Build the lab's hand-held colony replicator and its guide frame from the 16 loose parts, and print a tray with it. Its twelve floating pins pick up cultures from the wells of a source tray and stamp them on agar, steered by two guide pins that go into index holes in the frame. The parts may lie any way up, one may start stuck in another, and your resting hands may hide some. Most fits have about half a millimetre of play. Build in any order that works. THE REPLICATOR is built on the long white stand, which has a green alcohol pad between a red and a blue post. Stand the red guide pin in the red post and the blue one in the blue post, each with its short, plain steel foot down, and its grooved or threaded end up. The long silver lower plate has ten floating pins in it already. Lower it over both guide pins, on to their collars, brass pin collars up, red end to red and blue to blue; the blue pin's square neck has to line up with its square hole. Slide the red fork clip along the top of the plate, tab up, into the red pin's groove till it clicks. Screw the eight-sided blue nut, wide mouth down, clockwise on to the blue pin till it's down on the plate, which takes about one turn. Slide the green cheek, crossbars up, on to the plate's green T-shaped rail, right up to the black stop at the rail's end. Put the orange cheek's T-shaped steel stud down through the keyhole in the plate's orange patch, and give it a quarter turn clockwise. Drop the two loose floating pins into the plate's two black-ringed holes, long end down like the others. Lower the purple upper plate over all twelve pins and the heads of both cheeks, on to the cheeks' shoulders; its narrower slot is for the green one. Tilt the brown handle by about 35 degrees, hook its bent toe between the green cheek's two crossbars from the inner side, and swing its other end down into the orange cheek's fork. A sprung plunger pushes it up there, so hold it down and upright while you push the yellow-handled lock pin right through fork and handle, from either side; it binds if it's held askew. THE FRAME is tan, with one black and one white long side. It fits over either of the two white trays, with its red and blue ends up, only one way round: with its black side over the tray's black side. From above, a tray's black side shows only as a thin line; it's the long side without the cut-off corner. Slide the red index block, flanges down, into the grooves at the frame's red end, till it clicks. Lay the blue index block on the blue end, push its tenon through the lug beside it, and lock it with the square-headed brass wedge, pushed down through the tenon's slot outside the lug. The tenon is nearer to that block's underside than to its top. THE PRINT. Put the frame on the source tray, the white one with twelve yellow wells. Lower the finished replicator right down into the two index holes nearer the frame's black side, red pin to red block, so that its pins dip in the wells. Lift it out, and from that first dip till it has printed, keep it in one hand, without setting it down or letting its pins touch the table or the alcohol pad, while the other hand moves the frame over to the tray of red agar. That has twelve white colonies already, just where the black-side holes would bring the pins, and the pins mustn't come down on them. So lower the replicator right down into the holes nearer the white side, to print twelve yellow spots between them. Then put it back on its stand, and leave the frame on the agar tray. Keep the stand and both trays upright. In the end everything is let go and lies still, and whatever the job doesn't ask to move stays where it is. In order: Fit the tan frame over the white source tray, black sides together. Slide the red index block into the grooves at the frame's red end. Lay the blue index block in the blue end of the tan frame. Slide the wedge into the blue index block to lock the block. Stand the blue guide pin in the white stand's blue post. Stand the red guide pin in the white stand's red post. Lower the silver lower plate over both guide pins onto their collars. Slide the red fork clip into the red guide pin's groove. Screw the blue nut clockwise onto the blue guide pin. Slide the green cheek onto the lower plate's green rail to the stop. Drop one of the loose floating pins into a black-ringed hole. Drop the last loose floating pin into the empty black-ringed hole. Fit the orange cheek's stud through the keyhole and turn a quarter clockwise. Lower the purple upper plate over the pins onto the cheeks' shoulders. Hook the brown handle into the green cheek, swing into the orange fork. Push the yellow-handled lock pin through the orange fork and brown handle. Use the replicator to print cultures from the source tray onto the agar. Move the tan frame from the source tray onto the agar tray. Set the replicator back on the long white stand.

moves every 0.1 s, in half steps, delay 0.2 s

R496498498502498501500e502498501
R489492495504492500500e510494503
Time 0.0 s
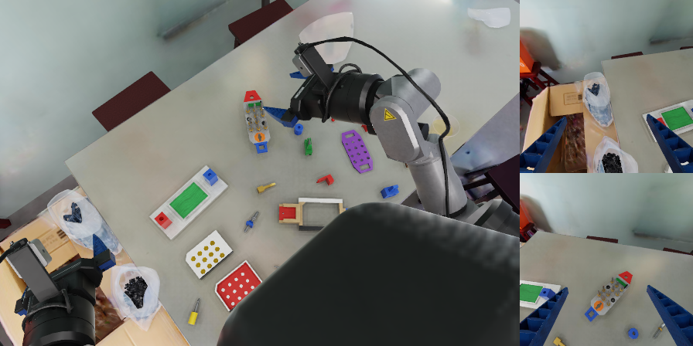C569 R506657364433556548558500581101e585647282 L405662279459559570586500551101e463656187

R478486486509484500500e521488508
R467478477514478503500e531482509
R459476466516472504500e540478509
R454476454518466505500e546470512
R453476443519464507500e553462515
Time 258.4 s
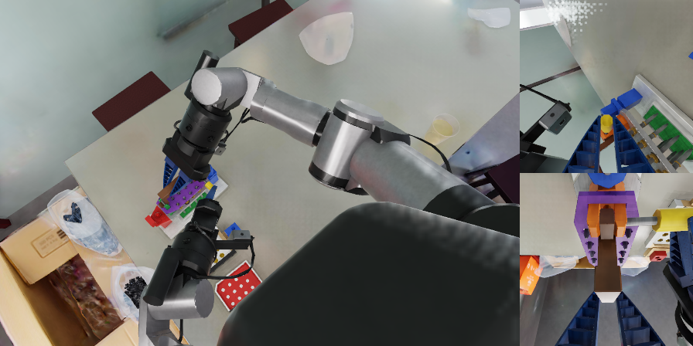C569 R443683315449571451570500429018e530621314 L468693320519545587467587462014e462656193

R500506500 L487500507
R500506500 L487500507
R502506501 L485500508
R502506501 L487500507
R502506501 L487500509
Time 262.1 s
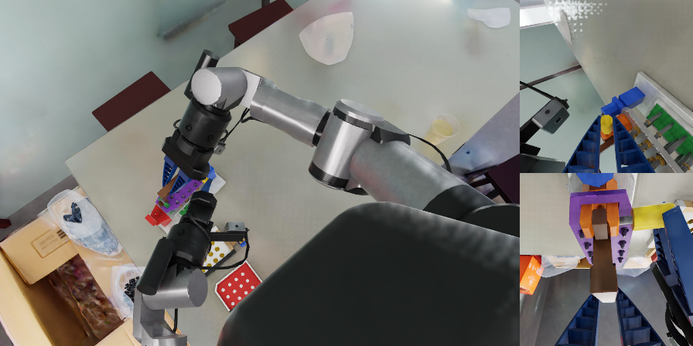C569 R442683316449571452570501428018e530621314 L466694325519545587468587463014e459655197

R503506495
R504506496
R506506496
R506506496
R506506496
R504506496
R504506496
R504506497
R504506497
R504504497
R504504497
R504506497 L496500496500498500490
R504506496 L496498491502496501490
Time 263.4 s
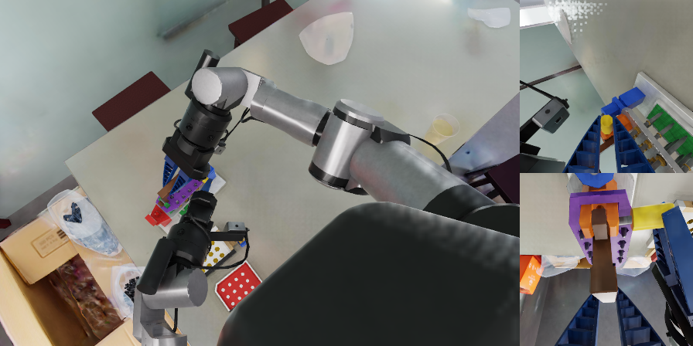C569 R442683316449571451570501428018e530621314 L466694325519545587468587463014e459655197

R504506497 L495498493
R504506500 L492500498
R504506500 L487500503
R504506500 L486500506
R504506500 L483498507
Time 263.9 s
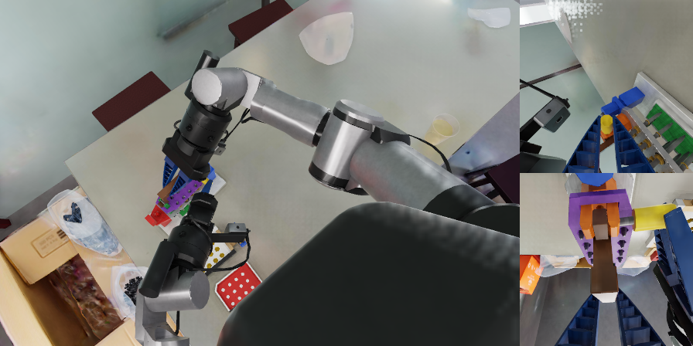C569 R442683316449571451570501428018e530621314 L466693324518544588468587463014e460655196

R505506498 L482498509
R504504497 L480498508
R504504496 L500500500500500500490
R504506496 L500500500
R504506496
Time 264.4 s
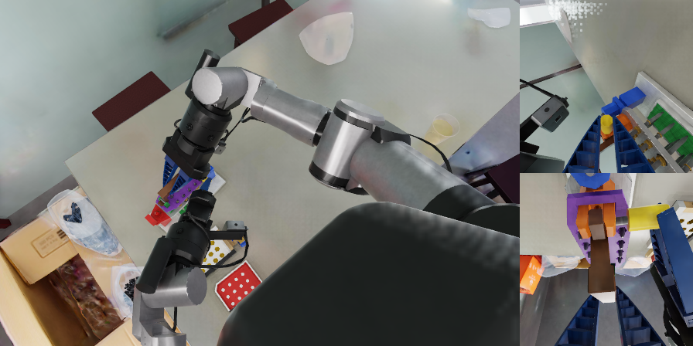C569 R442683316449571452569501428018e530621314 L465694325519544588469587463014e459655198

R504506496
R504504496
R503504495
R503506495
R503506495
R503506495
R503504495
R503504495
R503506495
R503506495
R503504495
R503504495
R503506495 L497498496500496500490
R503506495 L498496495502490501490
R503506495 L497496496502492501490
R502506496 L496498498
R502506496 L492498503
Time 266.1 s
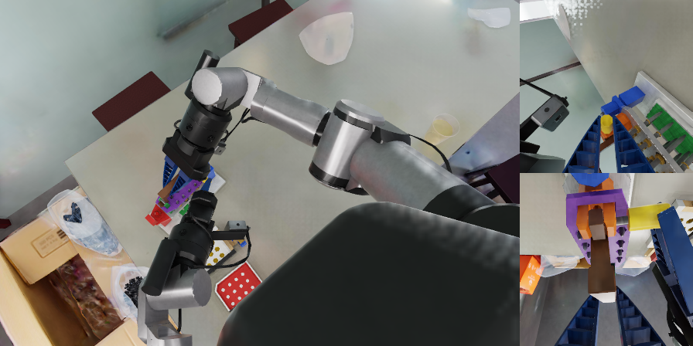C569 R442683316449571451570501428018e530621314 L465693325516544588469587462014e462656197

R502506496 L488498505
R502506496 L486498506
R502504496 L483498507
R503504495 L482498509
R504506493 L480500508
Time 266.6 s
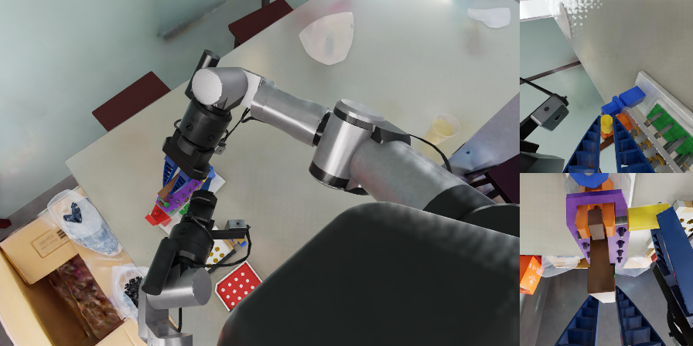C569 R442683316449571452570501428018e530621314 L465693325516544588470587462014e462656197

R504506493 L481498506
R505506491 L500500500500500500490
R505506491 L500500500
R505506491
R505506491
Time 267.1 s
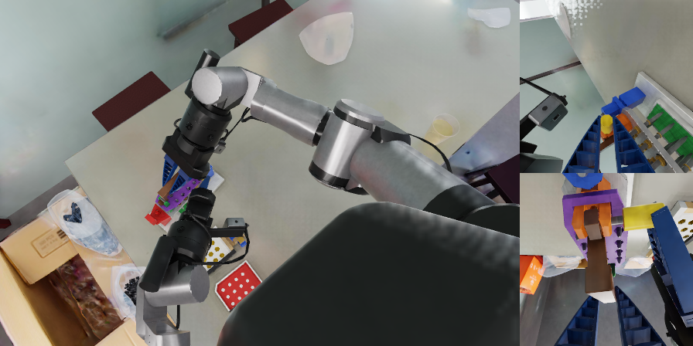C569 R442683317448571452569502428019e530621314 L464694326516544588470587462014e461655199

R505506491
R505506491
R505506491
R505506491
R505506491
R505506491
R505506491
R505506491
R505506491
R505506491
R505506491
R505506491
R505506491
R505506491 L499500497498498499490
R505506491 L500498496496496498490
R505506491 L497498496
R504506493 L496500500
R503506495 L491500504
R504506493 L488500505
R504506493 L486500506
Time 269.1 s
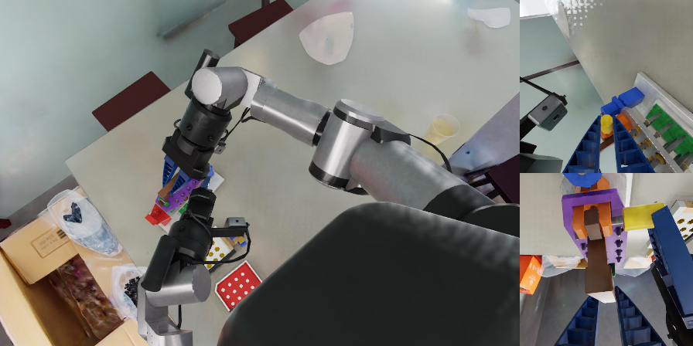C569 R442683316449571452570502428019e530621314 L465693326516545588471587460014e462656199

R505506491 L483500507
R505506491 L500500500500500500490
R505506489 L500500500
R505506489
R505506491
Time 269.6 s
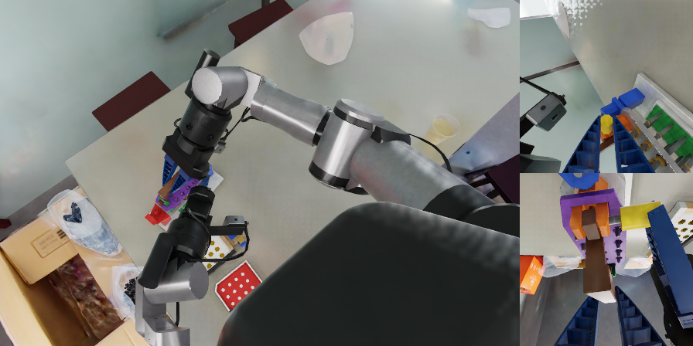C569 R442683317448571452569502428019e530621314 L464694327516546588472587460014e461655200

R505506491
R505506491
R505506491
R505506491
R505506491
R505506491
R505506491
R505506491
R503506490
R505506491
R505506491
R505506491
R505506491
R505506491
R501506494499494497490
R500504496499490497490 L498498499
R498504499499490497490 L499498497
R499504502501492498490
R497504505501492498490e443454480 L500498496
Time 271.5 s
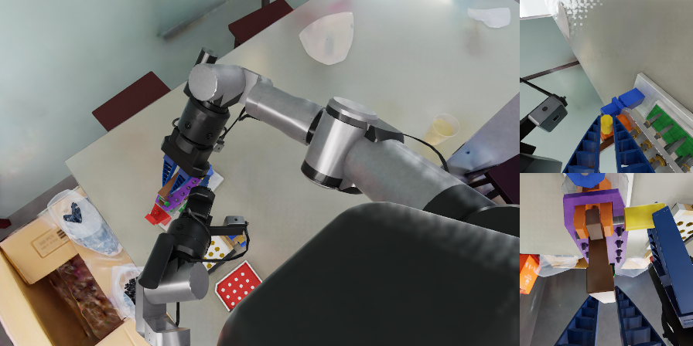C569 R442683317451571450573502431019e525618313 L464694327516545588472587460014e461655200

R499502506504496500490e459466484 L500498496
R500502504
hold
R501502503
R501502503
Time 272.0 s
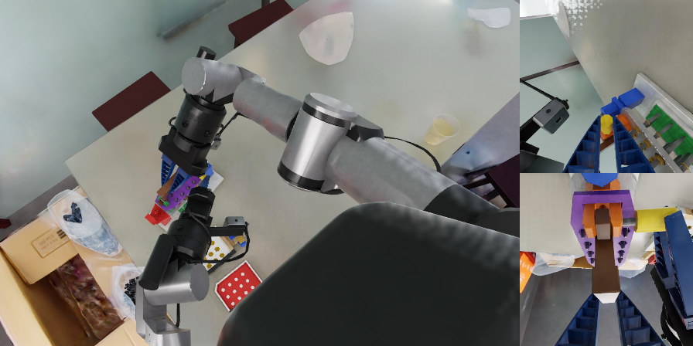C569 R442684317453571448575502434018e516611310 L464693327516545588472587460014e461655199

R501502503
R503502504
R503502504
R501502503
R501502503
R501502503
R503502504
R503502504
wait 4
L500500500500502500490
L498500499500506500490
L498500499500508500490
L498500499500506500490
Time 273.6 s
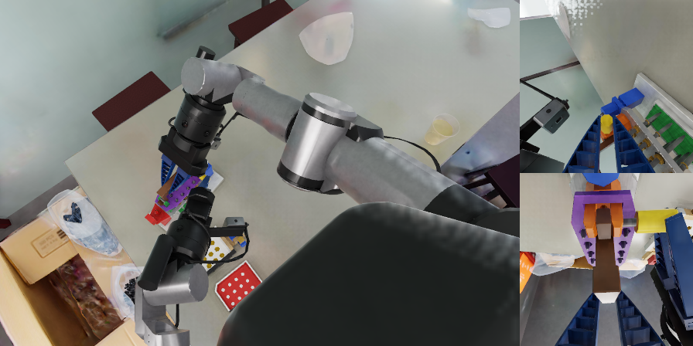C569 R442684317453572449576503435018e516611310 L464693326518545587471587461014e460655199

hold
hold
hold
hold
R499502502 L502502501
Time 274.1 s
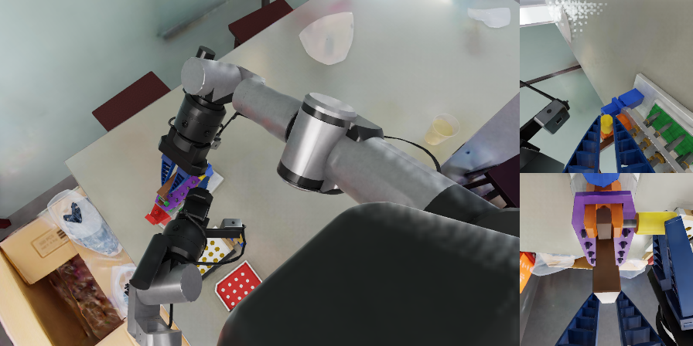C569 R442684317453572449576503435018e516610310 L464693326520545587471587461014e457654199

R498502504500504500490
R498502504499506497490 L502502501
R496504504499508497490 L501500503
R496504503 L498500504
R497504501 L496500503
R497504501 L496500503
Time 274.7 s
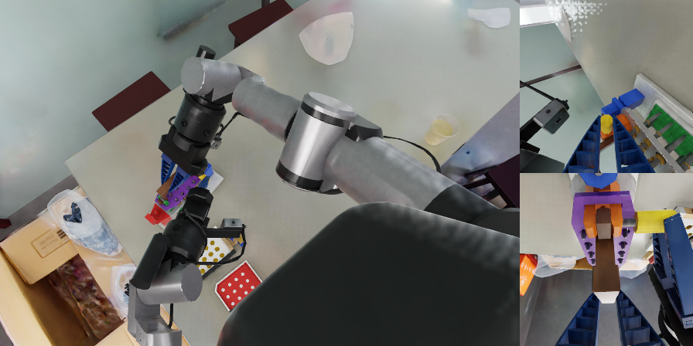C569 R441684318453572449574501433018e515610310 L464693326520545587470587461014e457654199

R497502501 L496502504
R497502501 L496500504
R497502501 L496500504
R497504501 L496500504
R497504501 L496500504
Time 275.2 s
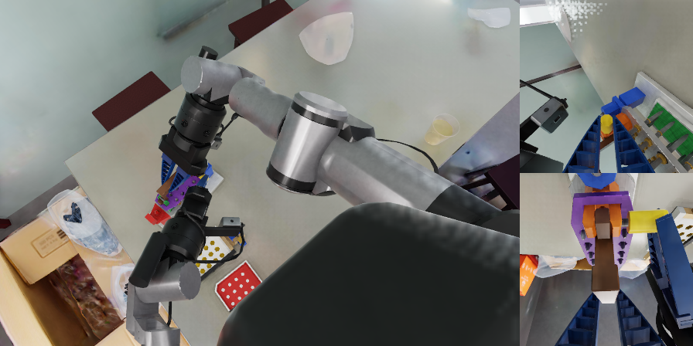C569 R442684318452572450574501432018e512607308 L463693327520545587470587461014e456654200

R497502501 L496500503
R497502501 L496500503
R497504501 L496502504
R497504501 L494502504
R497504501 L494500504
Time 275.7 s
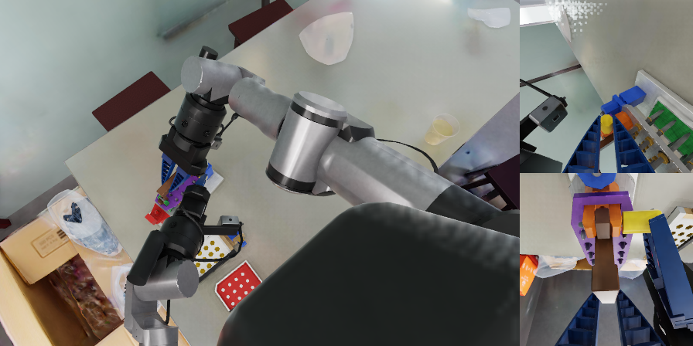C569 R442684318452572450574502432018e512606308 L462693328520545587470587461014e455654201

R500500500500500500490 L500500500
hold
hold
hold
hold
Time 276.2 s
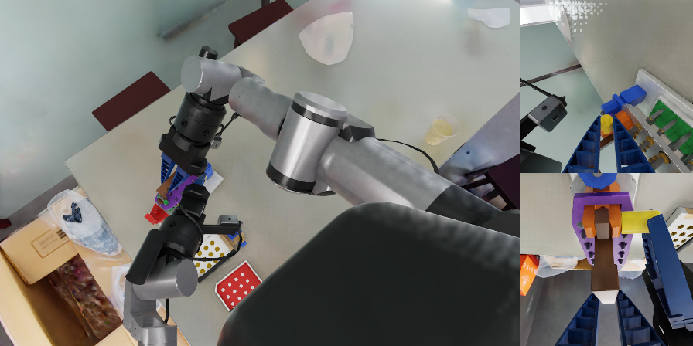C569 R441684318452572450573502432018e512606308 L462693328520545587470587461014e455654201

L500500500500500500514
L500500500500500500512
L498498495500500500509
L498496490
L496488478
L494480468
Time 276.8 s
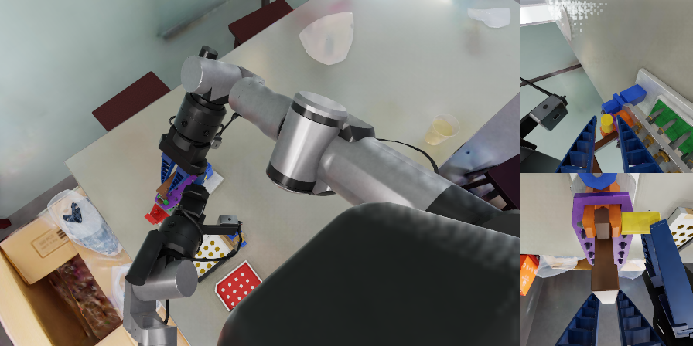C569 R441684318452572450573502432018e512606308 L462693328520545587470587462025e455654200

L493480470
L494482477
L497490487
L498496495
hold
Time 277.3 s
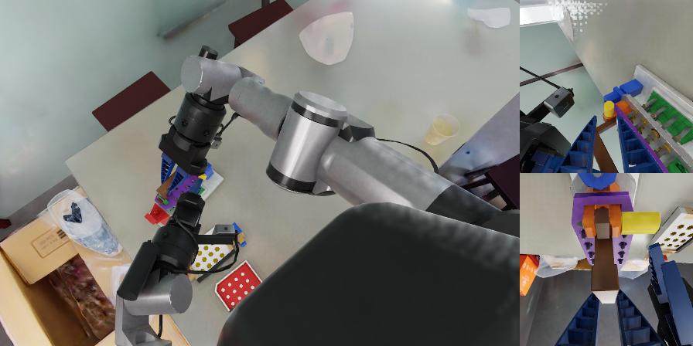C569 R441684318452572450573502432018e512606308 L460688322520545587470587462025e454654195

hold
hold
hold
R500500500500500500514
R500500500500500500512
R500496500499500502509
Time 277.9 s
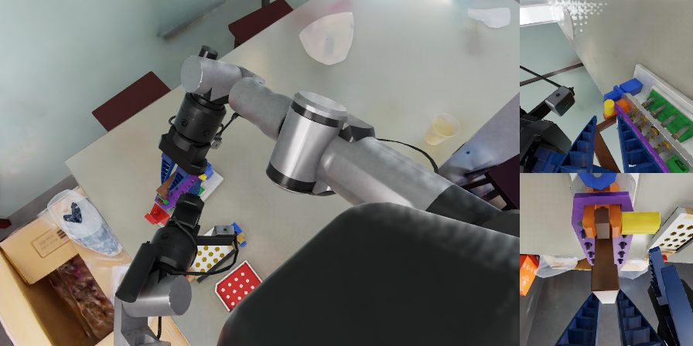C569 R442684318452573450574502432020e512606308 L460688321520545587470587461025e454654194

R499490497
R503480504
R506472505
R510466512
R511464514
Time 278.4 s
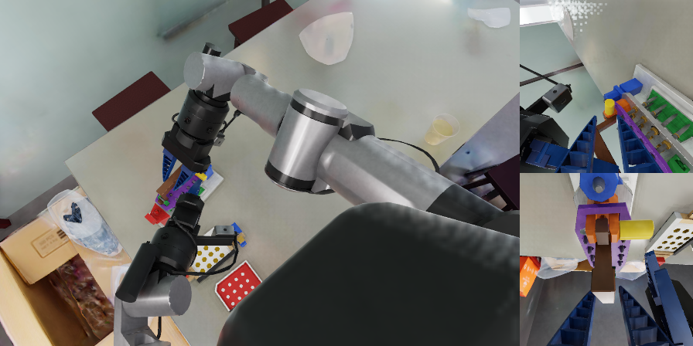C569 R443683320453573451574502432029e511605308 L460688321520545587470587461025e454654194

R508468511
R506472505
R503482499
R497488496
R496492494
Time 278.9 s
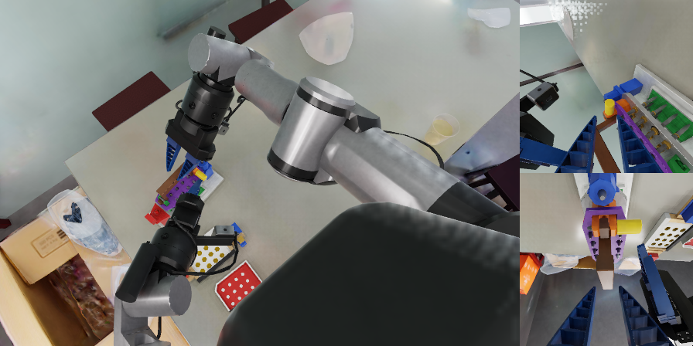C569 R447677324453573450574501433029e513602311 L460688321520545587470587461025e454654194

R496492494
R498494495
R499496497
R499498497
hold
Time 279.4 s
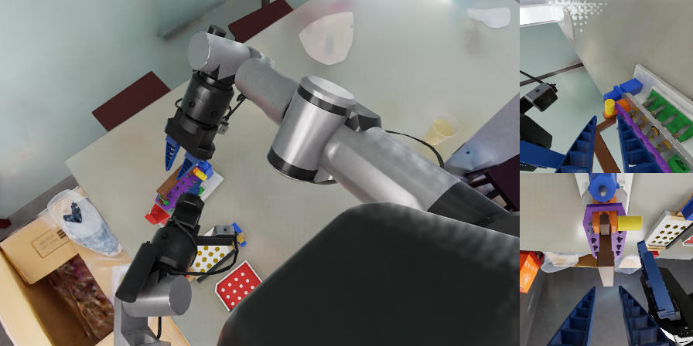C569 R446676323453572449574501433029e513603310 L460688321520545587470587461025e454654194

hold
R498500499500500500500e495512493
Re494524486
R512512504504498496500e496532485
R515516505505498494500e503534490
R517516506505498494500e510534494
R516516508505498494500e516534499
R516518508506498492500e518528505
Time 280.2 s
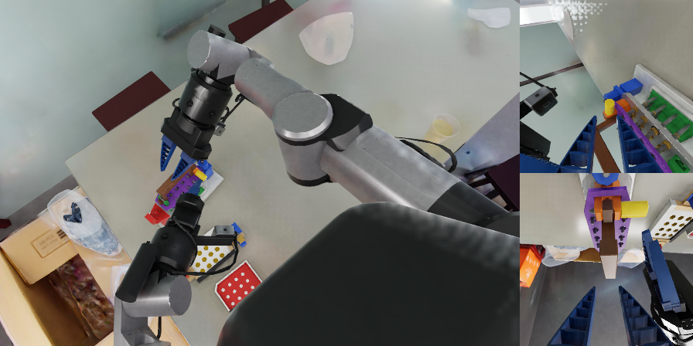C569 R444674322450569447573501432029e513608309 L460688321520545587470587461025e454654194

R516518508506498492500
R514514507505498494500
R504504502
hold
hold
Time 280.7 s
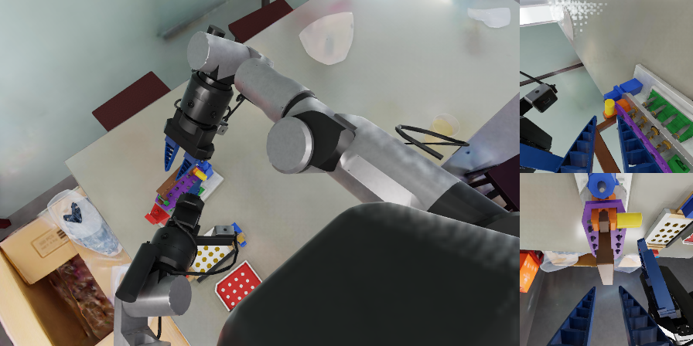C569 R446676323453572449574501433029e515611309 L460688321520545587470587461025e454654194

R501460503
R498422504496496498500
R495438509
R498478508
hold
hold
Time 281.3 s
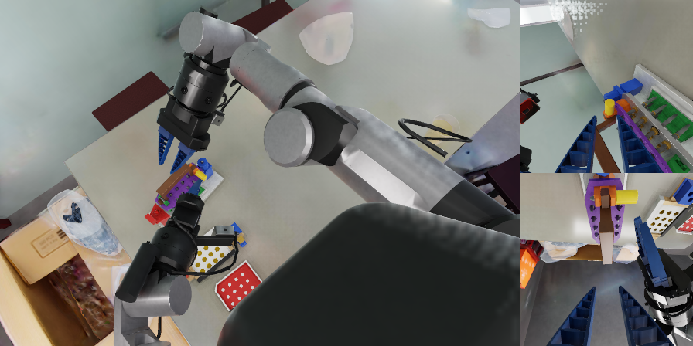C569 R445666323455571446576499435029e514607310 L460688321520545587470587461025e454654194

hold
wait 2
R503500499498500499500e501496503
R509496500492504494500e507486513
R513486500488508489500e514474521
R516472499487508487500e517466524
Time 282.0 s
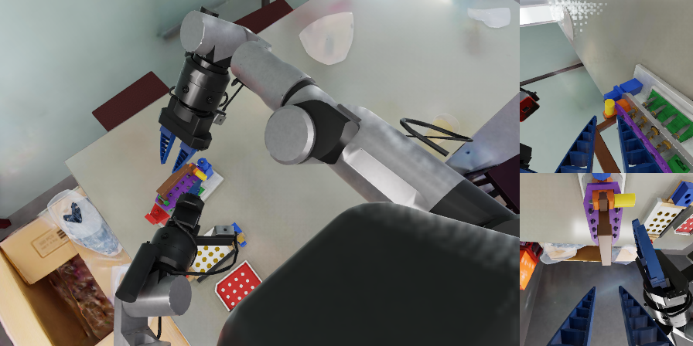C569 R447666323455571446575497434029e514606311 L460688321520545587470587461025e454654194

R513458496488504489500e523456530
R506442496492502494500e533444537
R499432502498500495500e544438542
R495430509505500498500e555432550
R498442513510500498500e568432557
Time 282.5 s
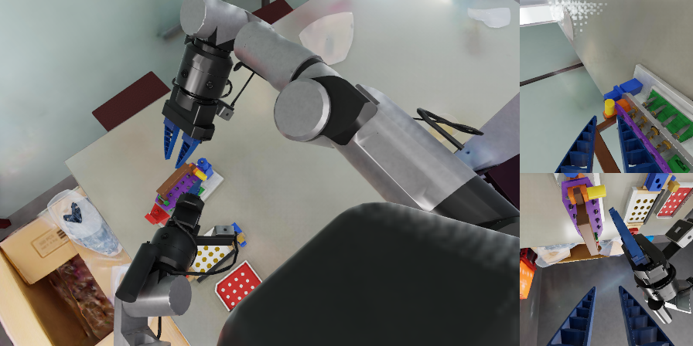C569 R450656323459569441571483431029e516600314 L460688321520545587470587461025e454654194

R494462508508502502500e583430567
R495482502e591432573
R498494499e593440574
Re593442574
Re593442574
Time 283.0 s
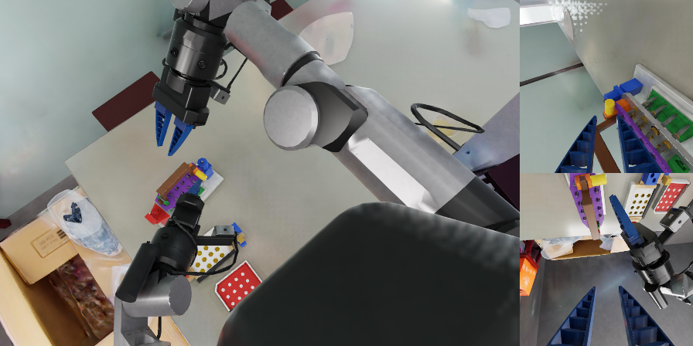C569 R449647325460572443571485431029e514597313 L460688321520545587470587461025e454654194

Re593442574
R502504501500500500500e502500501
R508514502497502496500e508498506
R518530505495504493500e515496514
R525542504493504492500e523494521
R524542501494500495500e529492523
R519536498497498496500e535486529
R515528501503494499500e540482532
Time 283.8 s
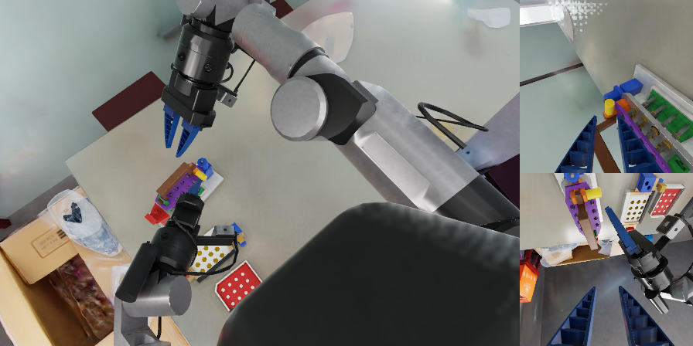C569 R453653326462572442568480430029e516597315 L460688321520545587470587461025e454654194

R508518506508494502500e547476535
R502508510512494506500e559470543
R495498511513494509500e570464551
R494498512513496509500e591446568
R495498511509498505500e600436577
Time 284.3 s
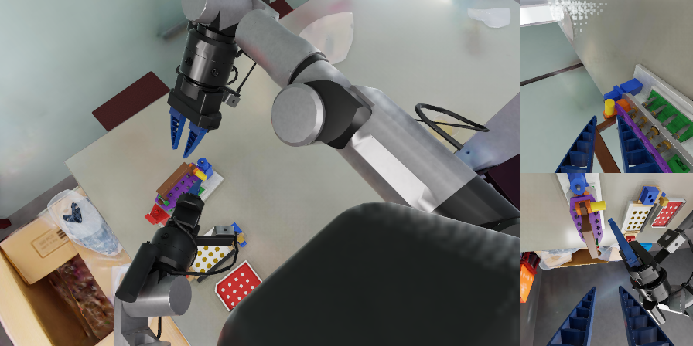C569 R454655327463574444572486432029e516599314 L460688321520545587470587461025e454654194

R497498505505500503500e602436578
Re602438578
Re602440578
Re602440578
Re602440578
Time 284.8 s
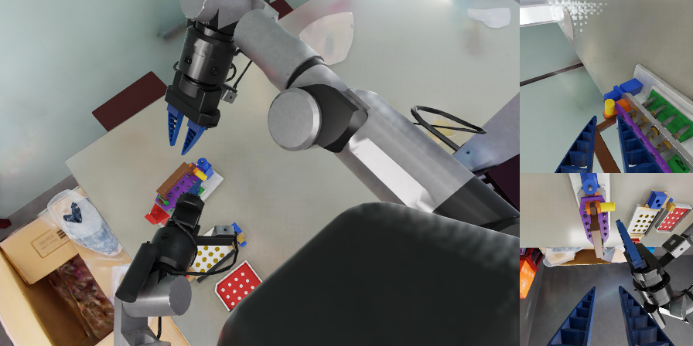C569 R454655329462576447574491434029e515600313 L460688321520545587470587461025e453653193

L487498482494504508500
L472494463489506517500
L447486442485510526500
L436486427480514530500e469486464
L423482414477518537500e458478463
L420478406474518538500
L413478402473522540500
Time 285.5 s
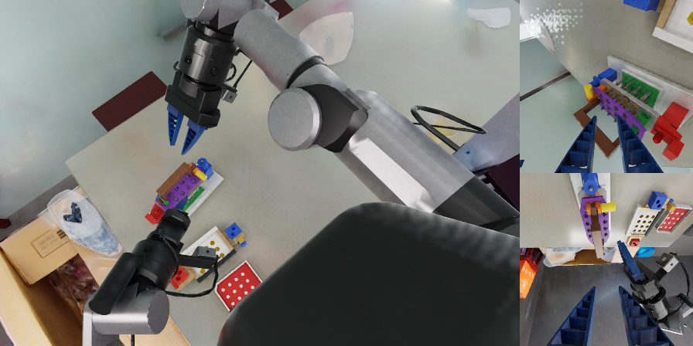C569 R454655329462576447574491434029e515600313 L450687307518561577450573454025e446650187

L416476404472526537500
L413476402470528537500
L415476403470528537500
L415476406470528532500
L419478407470530528500
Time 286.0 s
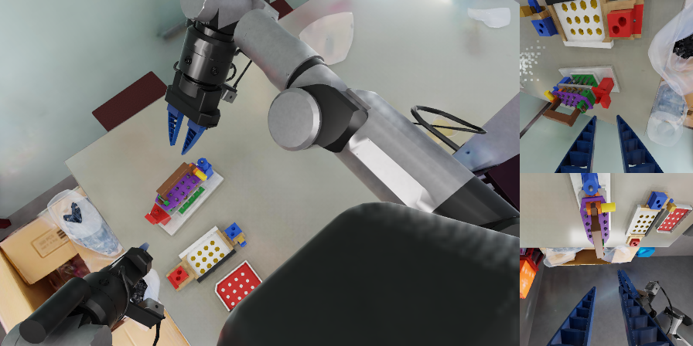C569 R454655329462576447574491434029e515600313 L430683281509583554420539454025e428636178

L422478416472528524500
L428482421473526522500
L440484434476522517500e480458490
L445484441478518513500e486466493
L455486452483516512500
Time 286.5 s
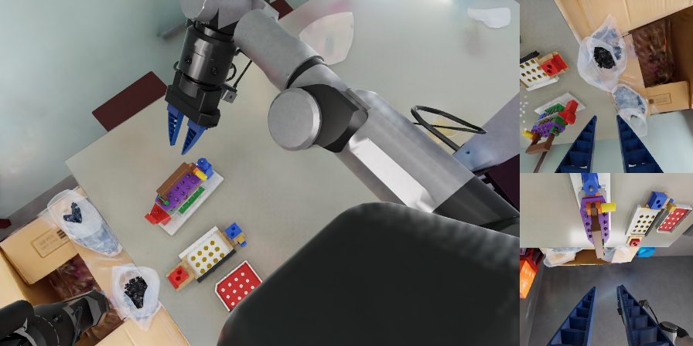C569 R454655329462576447574491434029e515600313 L412678258501596529404509472025e417619172

L460488460486514511500
L472492468488510505500
L477492475491508504500
L488496489496504503500
L495498497
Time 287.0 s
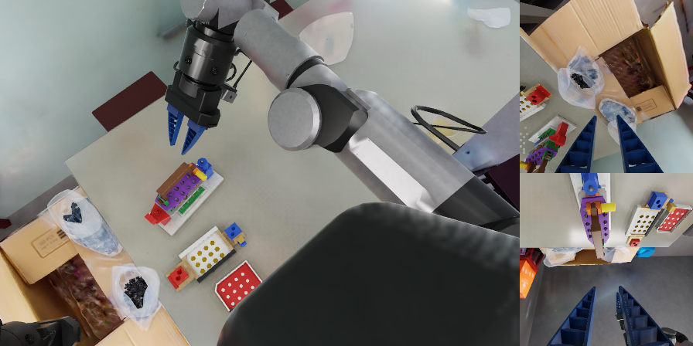C569 R454655329462576447574491434029e515600314 L402676246495599515401498485025e414612170

hold
hold
L498498504
L498498504
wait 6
R501506498498500499500e500500500
R503520490496502496500e503498504
R500530473490502493500e504500502
R497540458488500492500e508496506
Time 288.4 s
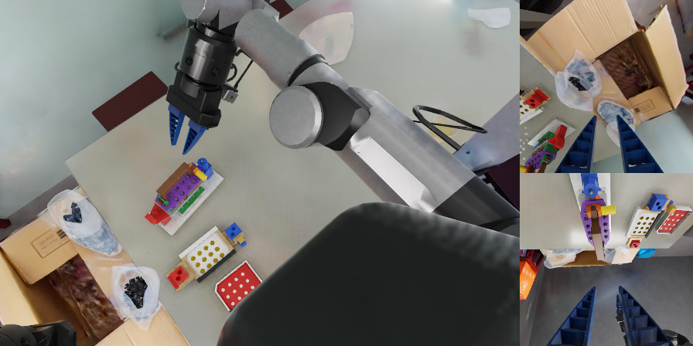C569 R454656329462576447574490433029e515600314 L402676246495599515401497486025e414611170

R491538451488496492500e512490513
R481530448493494496500e519482521
R476514454497490501500e524478523
R471502465504490504500e530474529
R474496476509492505500e539468538
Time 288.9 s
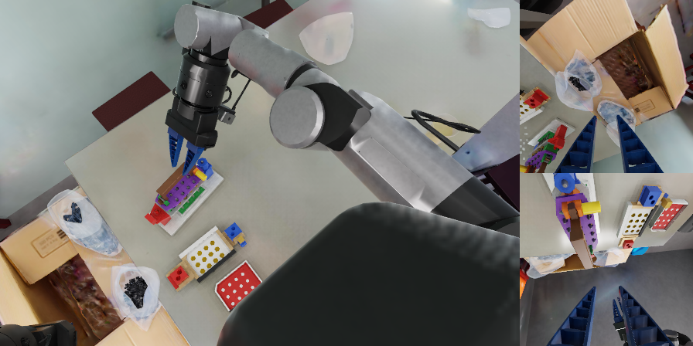C569 R451664319466573441574482436029e514602312 L402676246495599515401497486025e414611170

R477492484504496506500e551462550
R491498491e566450569
R498500495e569446575
R500500496e571444576
R498500495e571444576
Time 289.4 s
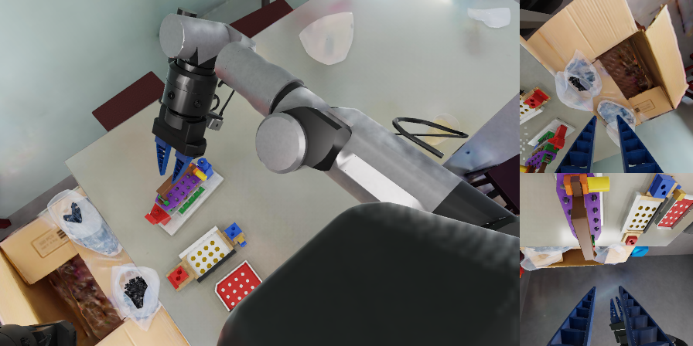C569 R447664316466575443577487438029e511604308 L402676246495599515401497486025e414611170

R500500496e571444576
R500498496e571444576
R499498497e571444576
R498500495e571442576
R498498495e571444576
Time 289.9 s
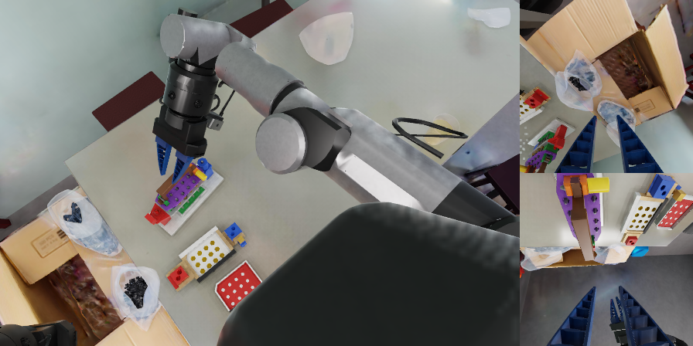C569 R447664316466575443577487438029e511605308 L402676246495599515401497486025e414611170

R497498496e569444575
R498498495e571444576
R498498495e571444576
R499498497e571442576
R500500496e570442578
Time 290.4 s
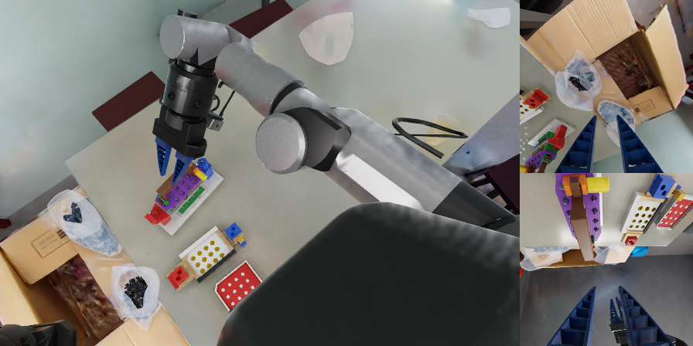C569 R447664316466575443577487438029e511605308 L402676246495599515401497486025e414611170

R500498496e571442576
R497498496e571442576
R498498495e571442576
R498498495e569444575
R497498496e569444575
